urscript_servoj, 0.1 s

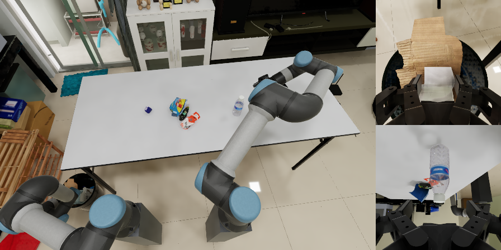R joints -222 -28 38 -44 -60 19, 652 -484 946, -20 84 -50, -97 -23 0, 85. L joints -113 13 67 -180 -128 74, 265 811 362, 63 -12 -77, -19 -98 -1, 50. Camera -147 -41 1812, 55 -2 -83, -4 -100 -1
servoj([-3.8665, -0.4943, 0.6583, -0.7757, -1.0486, 0.3363]) # right
rq_move(0) # right
servoj([-1.9783, 0.2209, 1.1651, -3.1401, -2.2416, 1.2972]) # left
rq_move(105) # left

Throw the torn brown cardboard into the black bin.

rq_move(1) # right
servoj([-1.9987, 0.3572, 1.0090, -3.1451, -2.2438, 1.2454]) # left
rq_move(223) # left
